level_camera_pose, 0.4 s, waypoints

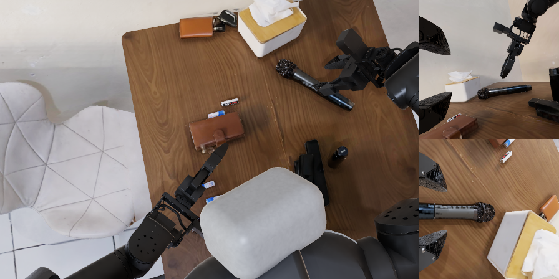R 309 1318 616, -49 82 29, 52 1 85, 63. L 34 1249 385, 59 9 80, -17 98 2, 60. Camera 1408, 0 95 31, 100 0 0
R577829404451582529552501585063 L508812346559509580483598502060

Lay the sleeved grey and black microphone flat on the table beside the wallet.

R580823403452583529552500585064
